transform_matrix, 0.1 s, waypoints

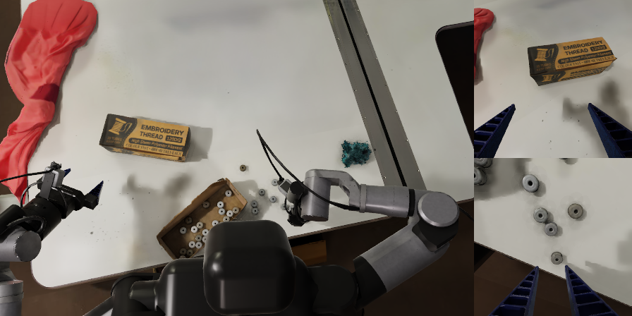R 222 -230 65, 0 -1 -100, 63 -77 0, 37. L 339 417 222, 74 -31 -60, -39 -92 -1, 103. Camera 71 -1 1221, 29 -2 -96, -5 -100 1
right matrix: 0.774 0.633 0.001 0.222 0.633 -0.774 -0.005 -0.230 -0.003 0.005 -1.000 0.065; gripper: 0.037
left matrix: 0.548 -0.391 0.740 0.339 -0.238 -0.921 -0.310 0.417 0.802 -0.006 -0.597 0.222; gripper: 0.103

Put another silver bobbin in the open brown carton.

right matrix: 0.767 0.641 0.003 0.216 0.641 -0.767 -0.002 -0.242 0.001 0.003 -1.000 0.052; gripper: 0.038
